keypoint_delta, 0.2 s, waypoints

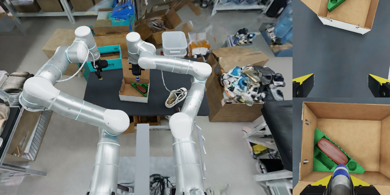R -104 1077 909, 0 100 0, -100 0 8, 27. L -409 996 857, 0 100 0, 12 0 -99, 85. Camera 1266, -2 85 53, 100 2 0

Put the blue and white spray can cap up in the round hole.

R487499504472500503526499498 L500500500501500496499500504
